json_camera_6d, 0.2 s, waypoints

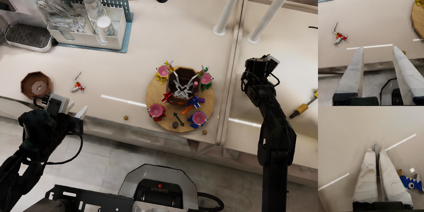R 408 -123 999, 44 -31 84, 77 61 -18, 4. L -246 3 742, 24 -55 80, 95 30 -8, 40. Camera 935, 0 -28 -96
{"right": {"position": [0.408, -0.123, 0.999], "rotation": [0.455, -0.728, -0.513, 0.772, 0.609, -0.180], "gripper": 0.004}, "left": {"position": [-0.246, 0.003, 0.742], "rotation": [0.191, -0.779, -0.597, 0.951, 0.298, -0.084], "gripper": 0.040}}

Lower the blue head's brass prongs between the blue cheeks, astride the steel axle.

{"right": {"position": [0.403, -0.127, 0.976], "rotation": [0.453, -0.731, -0.510, 0.775, 0.606, -0.180], "gripper": 0.000}, "left": {"position": [-0.203, 0.016, 0.733], "rotation": [0.211, -0.761, -0.613, 0.900, 0.396, -0.182], "gripper": 0.032}}
